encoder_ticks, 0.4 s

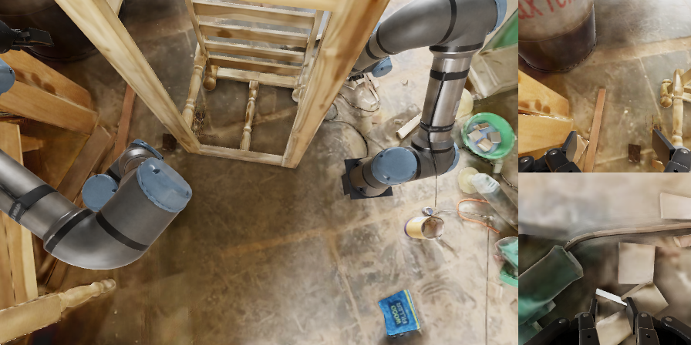R joints -83 -134 -117 -19 90 82, 536 -527 26, 0 0 -100, -97 -26 0, 38. L joints -45 -54 -110 -85 70 41, 378 522 605, 48 -1 -88, 0 -100 2, 88. Camera -151 -25 1229, 20 -1 -98, -10 -100 -1
1105,526,716,1829,3071,2981,38,1541,1434,793,1075,2841,2515,88

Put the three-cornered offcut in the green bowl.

1104,573,710,1788,3071,2981,0,1541,1434,793,1075,2841,2515,88
